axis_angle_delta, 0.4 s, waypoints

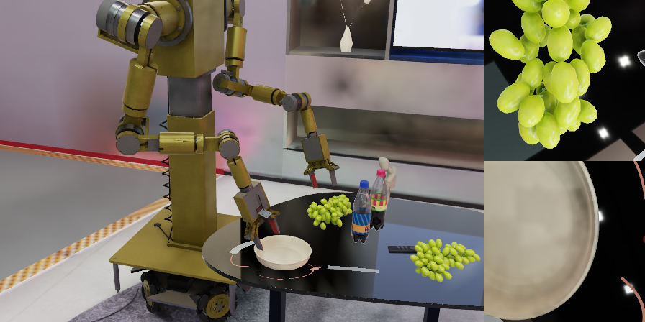R 370 -271 112, 32 18 -93, -40 -86 -31, 77. L 485 158 140, 32 -20 -93, 84 -39 38, 83. Base. Camera 734 -1735 934, -28 90 -34, 95 30 0

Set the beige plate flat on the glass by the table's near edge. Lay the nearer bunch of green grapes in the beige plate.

right position: -1.1 0.0 -3.0; rotation: -0.56 0.82 -0.10 0.3; gripper: 4.0
left position: 1.5 3.2 -2.5; rotation: 0.75 -0.57 -0.32 2.4
base: 0.0 0.0 0.0
